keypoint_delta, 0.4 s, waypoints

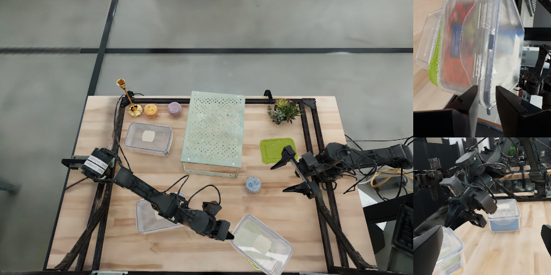R 240 823 228, -94 -3 -35, -35 16 92, 81. L 71 918 50, 84 44 -32, 42 -90 -15, 15. Camera 1037, -1 91 42, 100 1 0

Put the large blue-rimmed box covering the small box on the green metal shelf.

L491519503509449498531425489
